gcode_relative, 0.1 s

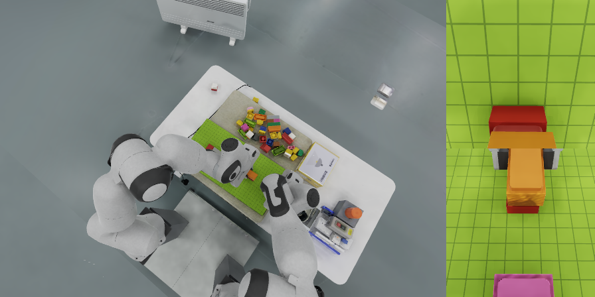R 501 -97 107, -3 40 -91, 100 6 0, 31. L 496 37 86, 3 -41 -91, 100 5 1, 31. Camera 257 8 1267, 21 16 -96, 61 -79 0

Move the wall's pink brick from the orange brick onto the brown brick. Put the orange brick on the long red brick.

T1 G91 G1 X0.0 Y0.0 Z0.0 A0.0 B0.0 C0.0 S0.0
T2 G91 G1 X-0.4 Y0.5 Z5.3 A0.0 B0.0 C0.0 S0.0
